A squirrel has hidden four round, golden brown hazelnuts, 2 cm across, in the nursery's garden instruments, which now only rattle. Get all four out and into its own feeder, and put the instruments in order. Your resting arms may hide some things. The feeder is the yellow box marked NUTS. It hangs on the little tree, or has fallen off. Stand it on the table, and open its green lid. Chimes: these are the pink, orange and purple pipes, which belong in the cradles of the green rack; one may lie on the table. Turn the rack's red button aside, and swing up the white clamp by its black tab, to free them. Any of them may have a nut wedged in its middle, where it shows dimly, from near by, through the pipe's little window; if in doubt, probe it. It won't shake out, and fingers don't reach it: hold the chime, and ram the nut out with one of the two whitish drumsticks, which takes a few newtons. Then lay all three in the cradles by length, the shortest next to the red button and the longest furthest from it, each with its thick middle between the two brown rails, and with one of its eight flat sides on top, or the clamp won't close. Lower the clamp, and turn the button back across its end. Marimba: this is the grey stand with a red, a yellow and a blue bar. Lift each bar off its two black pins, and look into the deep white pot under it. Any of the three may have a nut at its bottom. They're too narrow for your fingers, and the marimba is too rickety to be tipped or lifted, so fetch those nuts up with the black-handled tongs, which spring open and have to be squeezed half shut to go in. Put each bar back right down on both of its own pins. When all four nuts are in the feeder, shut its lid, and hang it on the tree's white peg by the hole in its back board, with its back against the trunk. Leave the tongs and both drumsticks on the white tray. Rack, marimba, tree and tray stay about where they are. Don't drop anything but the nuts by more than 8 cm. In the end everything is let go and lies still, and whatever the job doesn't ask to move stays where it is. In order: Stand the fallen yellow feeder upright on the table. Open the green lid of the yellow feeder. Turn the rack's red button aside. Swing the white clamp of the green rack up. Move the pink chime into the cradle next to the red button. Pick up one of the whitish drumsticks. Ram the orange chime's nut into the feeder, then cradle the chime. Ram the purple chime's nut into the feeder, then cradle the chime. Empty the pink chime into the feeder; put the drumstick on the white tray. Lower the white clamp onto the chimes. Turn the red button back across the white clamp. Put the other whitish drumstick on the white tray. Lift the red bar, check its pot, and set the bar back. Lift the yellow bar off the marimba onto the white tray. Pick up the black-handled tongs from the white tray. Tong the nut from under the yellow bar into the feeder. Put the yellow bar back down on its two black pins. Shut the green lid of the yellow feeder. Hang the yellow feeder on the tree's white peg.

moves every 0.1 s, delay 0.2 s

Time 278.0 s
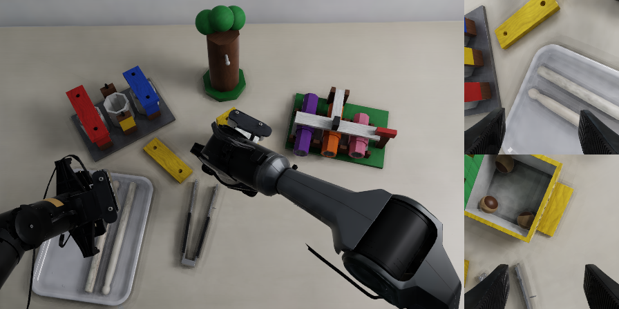C566 R501696327507597522587505450057 L441687312522583551532543416057

R501495499 L519509494501483483500
R500495499 L518509494500483483500
R499496500 L518509494500483484500
R499498500 L514509495499486487500
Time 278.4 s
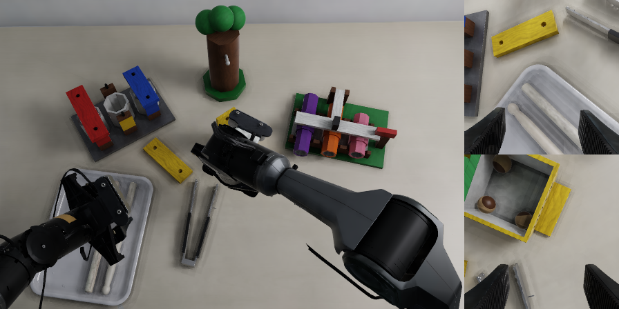C566 R501695327508597521586504450057 L448690310528578556554535424057

L510508496499489490500
L506508497498492494500
L503509497498495497500
L502509497499497498500
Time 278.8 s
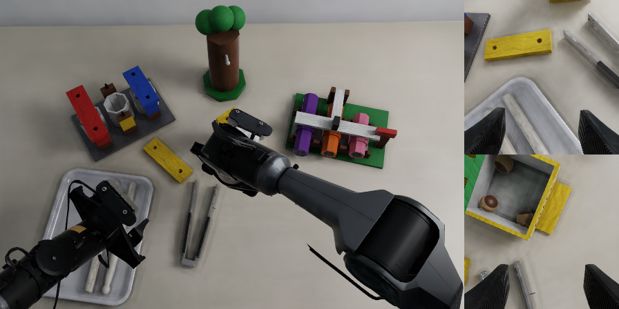C566 R501695327507597521586505450057 L454690309532574560570524433057

L502509496499498498500
L501507496498497500500
L499507497498498501500
L497507498499498502500
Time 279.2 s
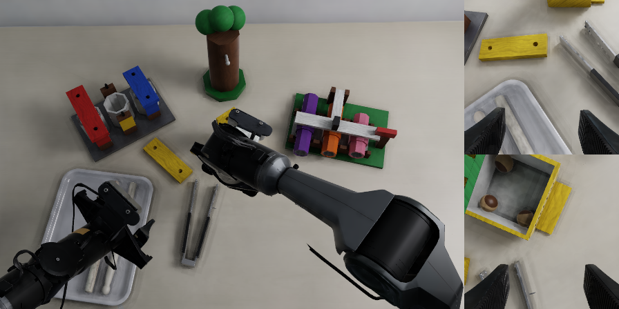C566 R501695327507597521586505450057 L456691308532573560572521434057

L496507498499499503500
L496507498499499503500
L496507498498499502500
L497506499
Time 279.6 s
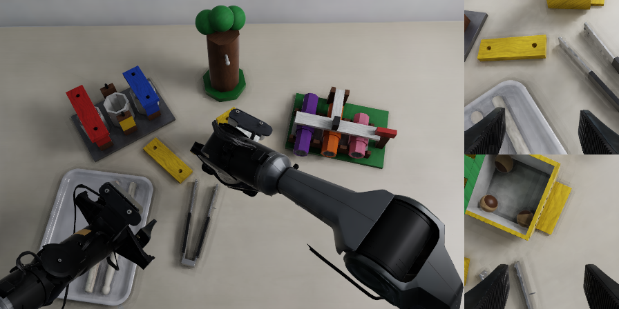C566 R501695327507597521586505450057 L456691308532574560573521435057

L498503499
L498502500
hold
hold
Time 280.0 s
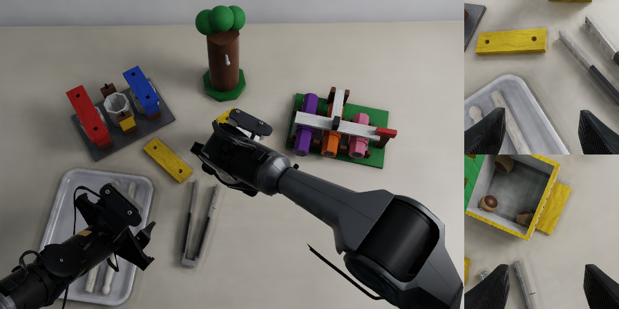C566 R501695327507597521586505450057 L455692307531575559573521435057

hold
R514495498502498499500 L507503498500496498500
R528490496505496498500 L514506495500492496500
R538487495506494498500 L518507494500489494500
R541486497508493497500 L519508494501487493500
R541486497508493497500 L520507494501487493500
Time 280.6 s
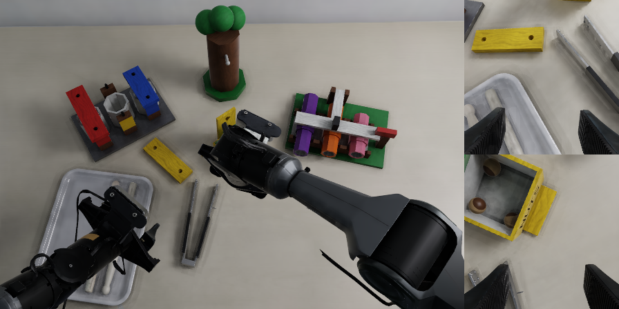C566 R508691325508597523588504452057 L458694306528575560577519440057

R541487497508493497500 L519507494501487493500
R541487497507493497500 L519507494501487493500
R541487497507493497500 L520505495501486492500
R540487496507493497500 L522504496501486492500
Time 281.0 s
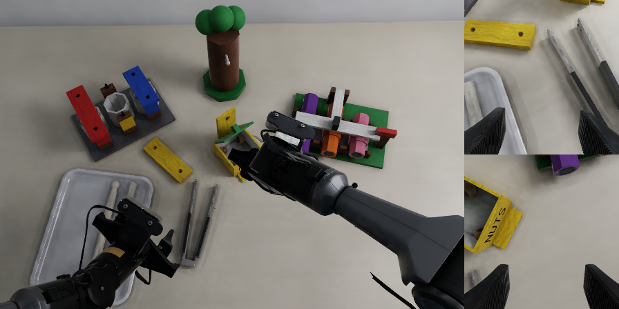C566 R522686323509595531590506458057 L464698303524574563585516450057

R540487496508493497500 L523503497501486491500
R540487496508492496500 L523504496501487492500
R540487496508492496500 L523504495501487492500
R540487496507492496500 L524505494501487492500
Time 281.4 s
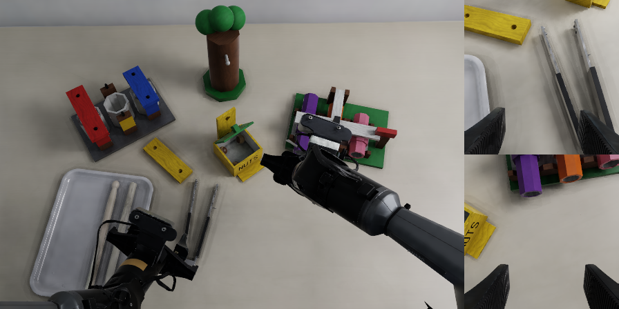C566 R537679320509591540593506465057 L470701301518572567593510464057

R540486496507493496500 L524505494501487491500
R540486496507493496500 L523505494501487491500
R540486496507492496500 L516502497501491493500
R540487496507492496500 L510499499501495496500
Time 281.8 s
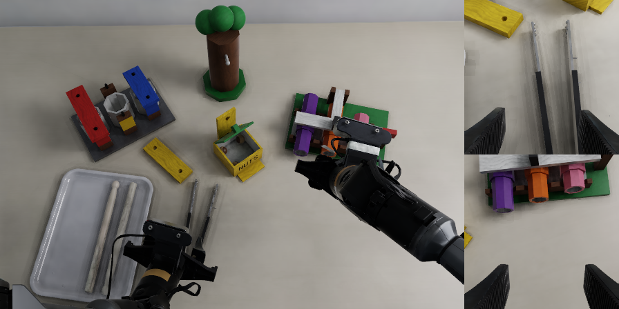C566 R549675319509588546595506470057 L476704299514571569597504476057

R539487496507492496500 L505497500501498498500
R538487496507492497500 L505497500
R536487495506492497500 L505497500
R532488496506492497500 L505497501
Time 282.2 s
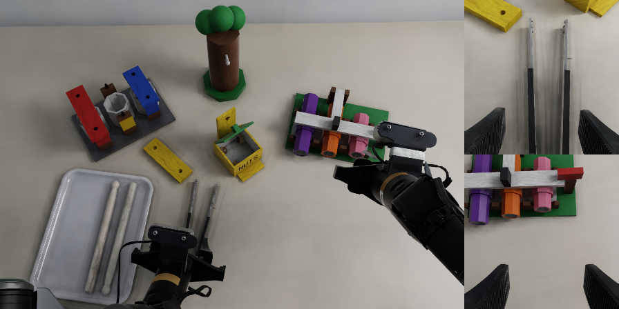C566 R564669317509584553597504477057 L477704299512570570598502481057

R523492497504494498500 L504497501
R518494498504495499500 L503498500
R515495499504495499500
R514495500504496499500
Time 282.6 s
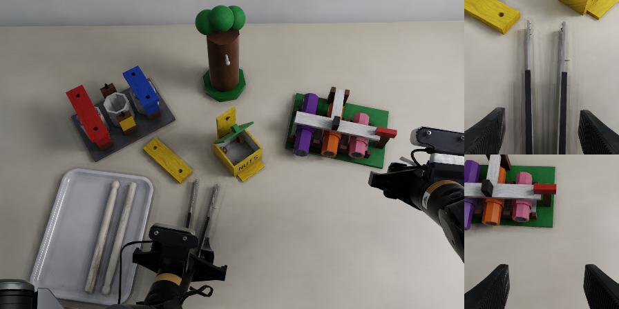C566 R575665315508581558598503483057 L479704299513570571598502480057

R511496500503496499500
R509497501502497499500
R507498501502497499500
R506498502503498500500
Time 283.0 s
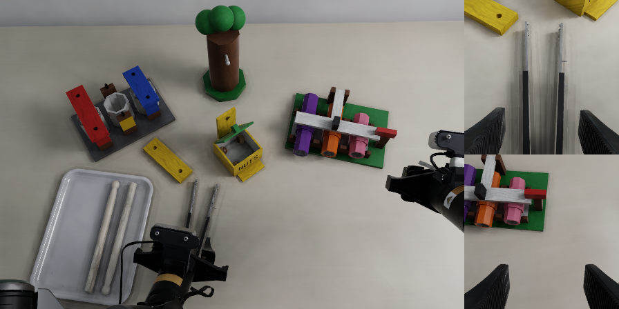C566 R579663314507580560599502486057 L479704299513570571598501480057

R506497502503498500500
R506497502503498500500
R505498502
R503499503
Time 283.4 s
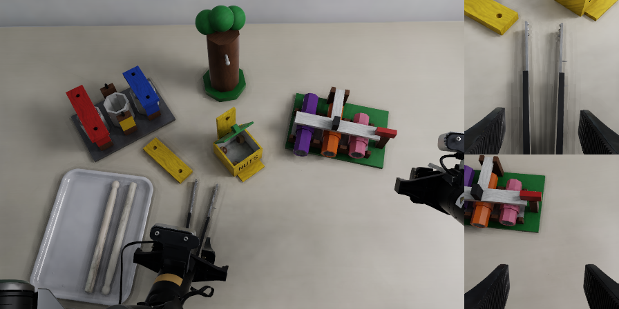C566 R581662313506579561599502488057 L479704299513570571598501480057

R501500503
R500500503
R499500503
R499500503
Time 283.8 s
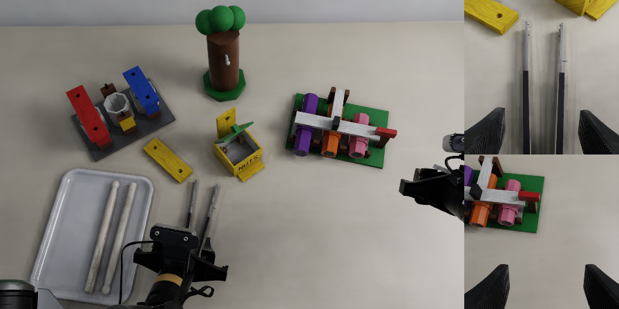C566 R582662313505579561599502489057 L479704299513570571598501480057

R499500503
R499500503
R500501502
hold
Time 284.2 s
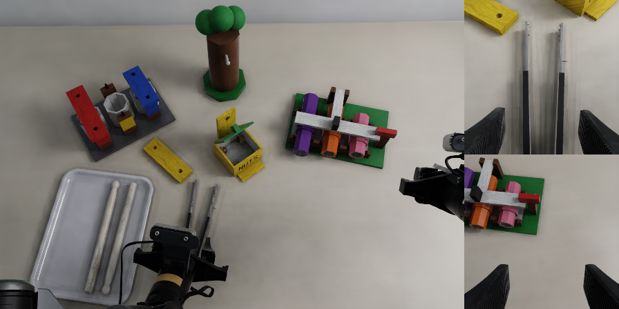C566 R582662314506578562599502489057 L479704299513570571598501480057

hold
hold
hold
L501507508499499499500
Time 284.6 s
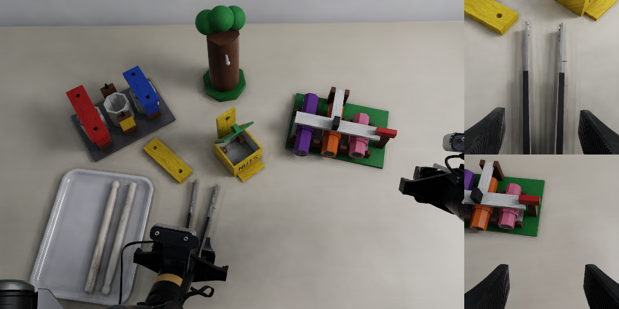C566 R582662314505578563599502489057 L479704299513570571598501480057

L502513514
L502513513
L503513511
L504513509
L503513509498500499500
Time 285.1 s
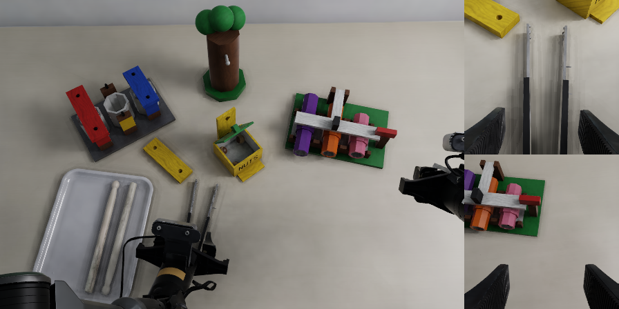C566 R582662314505578563599502489057 L479707303513569571598501481057

L503512508
L502509505
L502508504
L501508504
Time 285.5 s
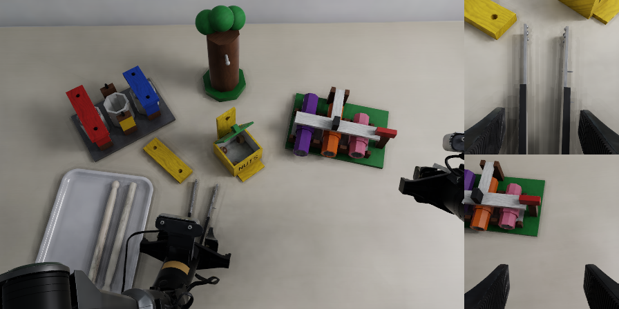C566 R582662314505578563599502489057 L480710306513569571598501482057

L501509505
L501509506498499499500
L501508504
L500506501
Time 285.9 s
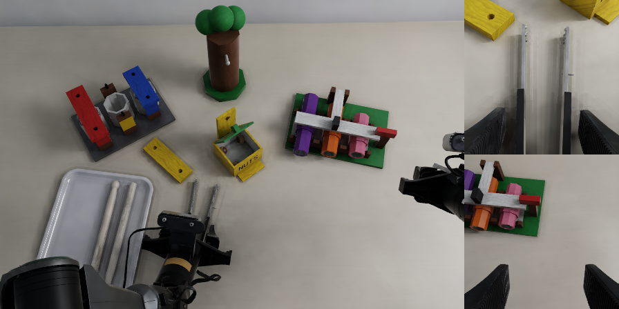C566 R582662314505578563599502489057 L480711307513569571598500482057

L500504500
L499503499
L499503499
L499503499
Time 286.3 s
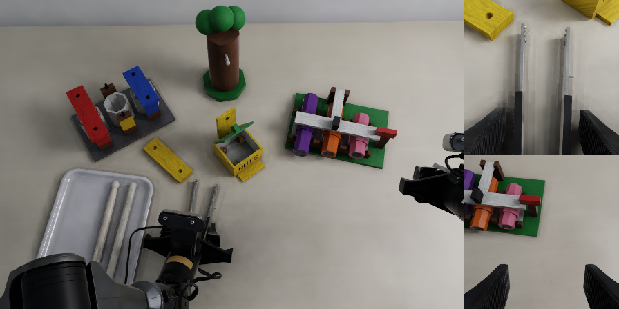C566 R582662314505578563599502489057 L481712308513569571598500482057

L499503500
L500502500
hold
hold
hold
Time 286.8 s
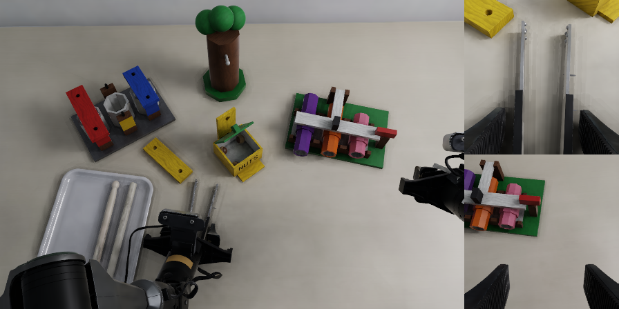C566 R582662314505578563599502489057 L480713308513570570598500482057

hold
L500500500501500500472
L500500500501500500472
L500500500500500500485
hold
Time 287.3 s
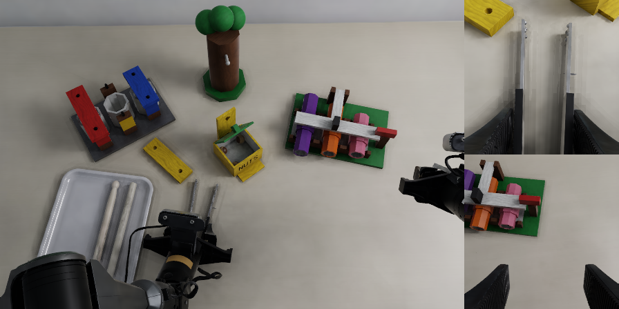C566 R582662314505578563599502489057 L480713308513570570599500483032

hold
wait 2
L500484500
L499469500
L501465505499497495500
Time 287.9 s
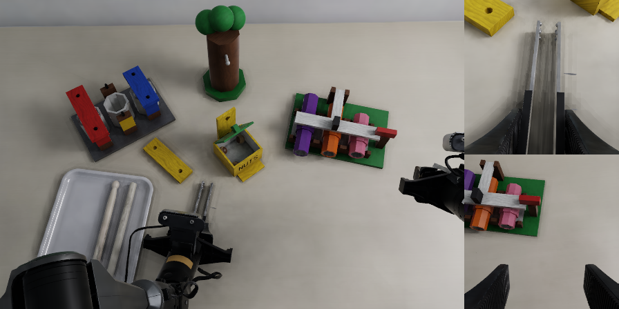C566 R582662314505578563599502489057 L481712308513570570598500482031

L502468511497492489500
L503476516495488483500
L504481518495487481500
L504483520495486479500
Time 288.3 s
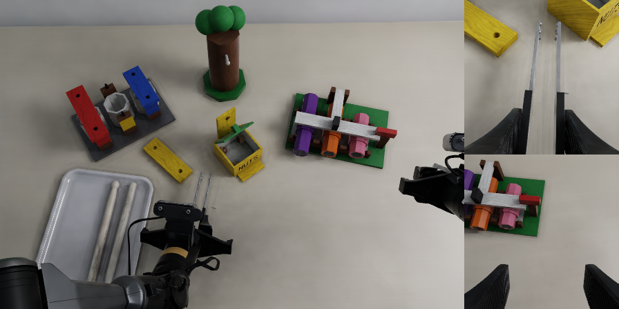C566 R582662314505578563599502489057 L481702311515571569599489490031

L504483520495486478500
L505482522495487478500
L505480523495487478500
L504479523495487478500
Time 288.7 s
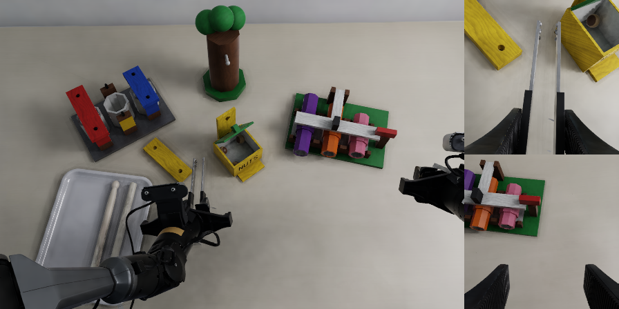C566 R582662314505578563599502489057 L481698317518572567595470506031

L502478524496487478500
L501478524496487478500
L501477525496488478500
L500476525496488478500
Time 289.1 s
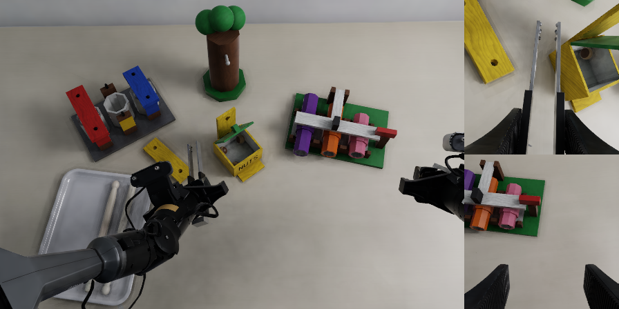C566 R582662314505578563599502489057 L481694325523571567584451523031

L498475526496488478500
L497474526496488478500
L496474526495488478500
L495474526495488478500
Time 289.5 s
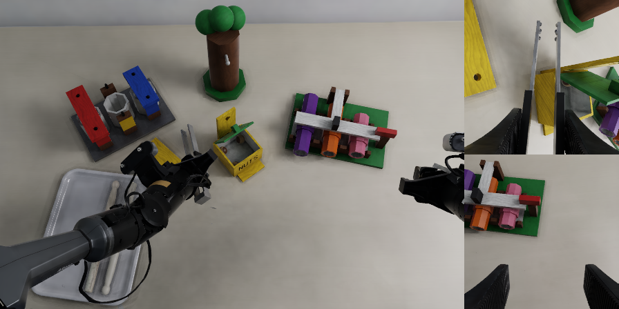C566 R582662314505578563599502489057 L480687335530568567563434540031

L493474526495488478500
L491474526495488479500
L490474526494488479500
L488474525494489479500
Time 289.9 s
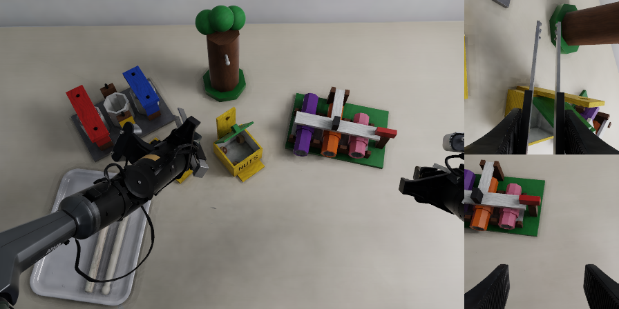C566 R582662314505578563599502489057 L477682342534566567542426552031

L488476525494489479500
L487479523493489480500
L487481522493490481500
L486483521491490481500
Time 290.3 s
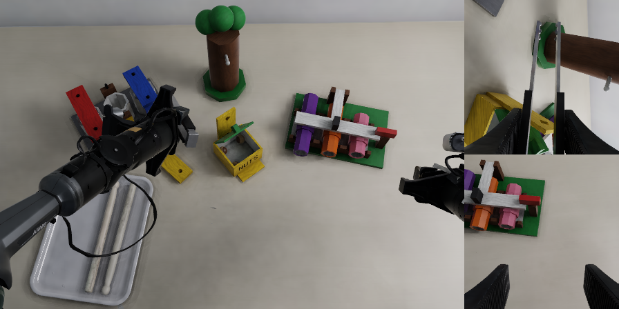C566 R582662314505578563599502489057 L473675351538563567517423562031

L484484521490490481500
L482485520489490481500
L480486520489490481500
L479488518488490481500
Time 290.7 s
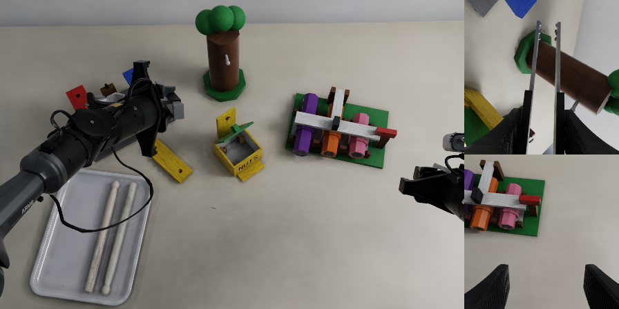C566 R582662314505578563599502489057 L466670360543562566490431572031

L479489517487490481500
L478490515486490482500
L477491513485490483500
L476493510484490484500
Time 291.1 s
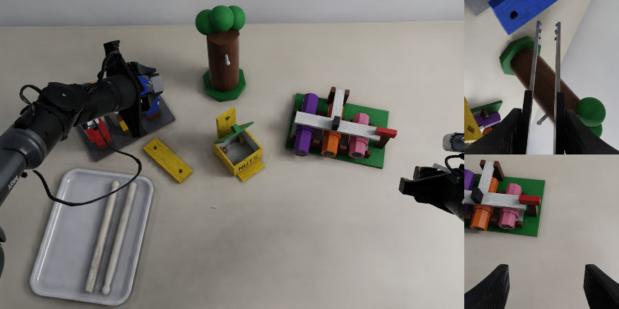C566 R582662314505578563599502489057 L459667366546562563471443577031

L475494508484490484500
L474495506483489484500
L473496504483489485500
L475496502483490486500
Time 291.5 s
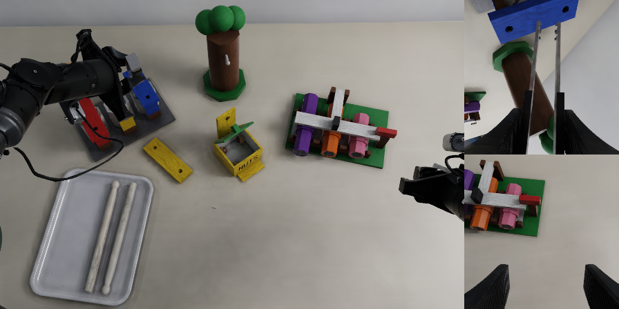C566 R582662314505578563599502489057 L450666370549565558452464580031

L478497500485491488500
L483497499487493491500
L491497498492496494500
L493497498493497495500
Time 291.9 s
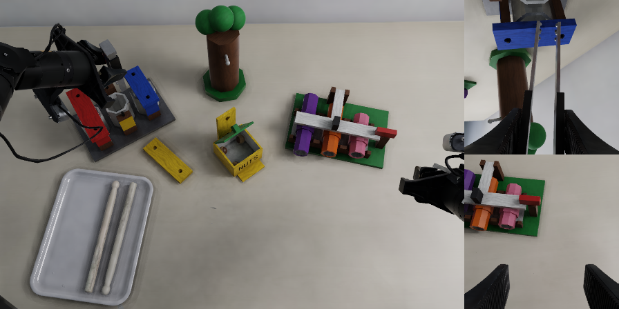C566 R582662314505578563599502489057 L442666371550568553440484578031

L493498498494497495500
L492498498494497495500
L491497498494497495500
L492497498494497496500
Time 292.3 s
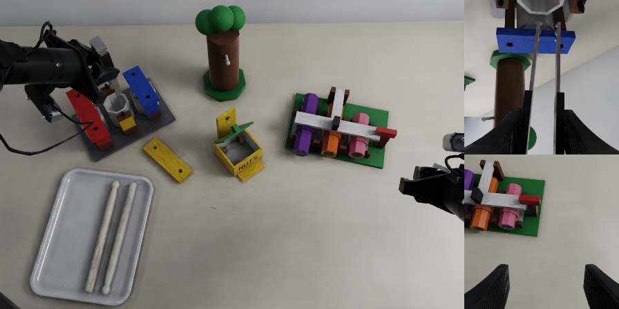C566 R582662314505578563599502489057 L439666371551570550436492576031

L492497497494497496500
L495497497495497496500
L498497498497498497500
L500496499
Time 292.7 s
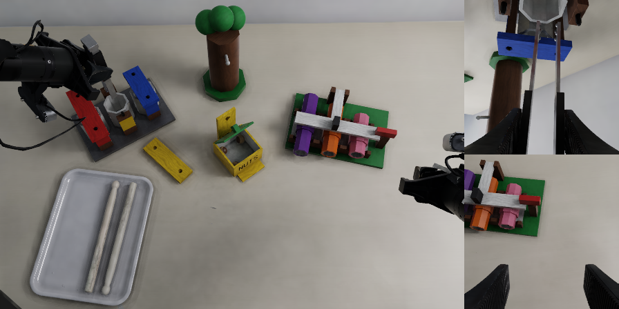C566 R582662314505578563599502489057 L436666370552571548433499574031

L501496499
L501496499
L501497498
L501497499
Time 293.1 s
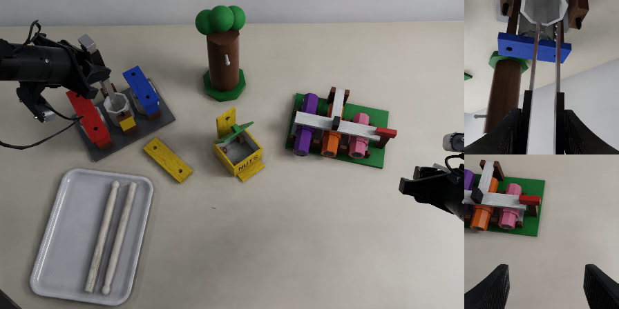C566 R582662314505578563599502489057 L436666370552571547432500573031

L500498499
L500498500
L500498500
L501498500
